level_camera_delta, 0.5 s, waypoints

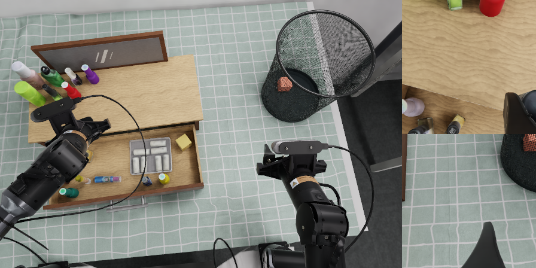R 191 627 146, -4 71 71, 100 0 5, 61. L -277 655 211, -21 81 54, 93 -1 38, 22. Camera 842, 1 96 28, 100 -1 0

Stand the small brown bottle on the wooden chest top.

R500500500500500500501 L483497613500496501478
